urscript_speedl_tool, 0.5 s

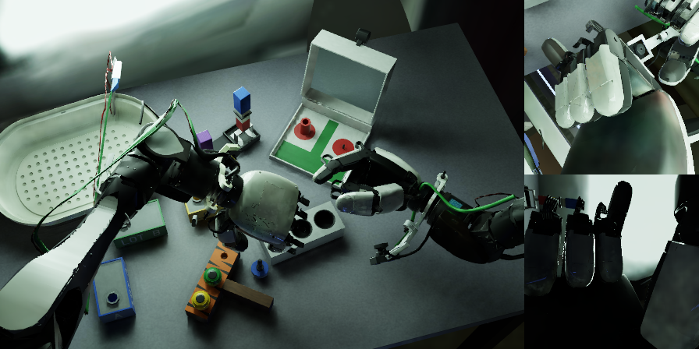R 102 836 452, -70 -71 -7, 44 -36 -82, 44, tips 41 108 70, 45 38 75, 24 75 5, 38 73 -10, 51 70 -25. L -6 920 402, -6 88 -46, 99 1 -12, 29, tips 35 -96 75, 37 -41 78, 22 -73 12, 37 -72 -1, 51 -71 -14. Camera 1008, 0 87 50, 100 0 0

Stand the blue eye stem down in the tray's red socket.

speedl(in_tool([0.000, 0.000, 0.000, 0.00, 0.00, 0.00]), a=5) # right
rq_move(126) # right
set_thumb([0.000, 0.000, 0.000]) # right
set_index([0.000, 0.000, 0.000]) # right
set_middle([0.000, 0.000, 0.000]) # right
set_ring([0.000, 0.000, 0.000]) # right
set_little([0.000, 0.000, 0.000]) # right
speedl(in_tool([-0.004, 0.004, 0.029, 0.01, -0.04, 0.06]), a=5) # left
rq_move(187) # left
set_thumb([0.000, 0.000, 0.000]) # left
set_index([0.000, 0.000, 0.000]) # left
set_middle([0.000, 0.000, 0.000]) # left
set_ring([0.000, 0.000, 0.000]) # left
set_little([0.000, 0.000, 0.000]) # left
